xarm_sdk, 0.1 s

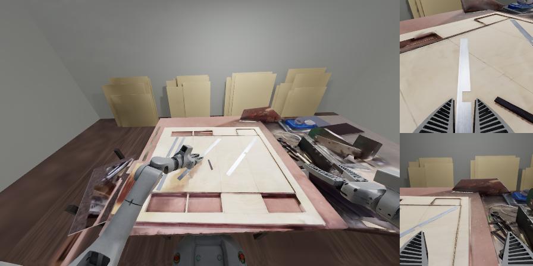R 355 -487 201, 94 0 -35, -1 -100 -2, 119. L 564 40 35, 62 -54 -57, -66 -75 0, 29. Base. Camera 67 26 632, 79 1 -62, -1 -100 -3
right.set_servo_cartesian([354.9, -487.3, 201.4, -176.9, -69.5, -3.2])
right.set_gripper_position(844)
left.set_servo_cartesian([564.3, 40.3, 34.7, -179.9, -55.4, -41.1])
left.set_gripper_position(207)
base.move(0.0, 0.0, 0.0)

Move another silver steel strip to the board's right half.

right.set_servo_cartesian([355.0, -487.3, 201.3, -177.1, -69.5, -3.0])
left.set_servo_cartesian([562.0, 43.0, 30.9, -180.1, -55.0, -40.8])
left.set_gripper_position(203)
base.move(-0.1, 0.0, 0.0)
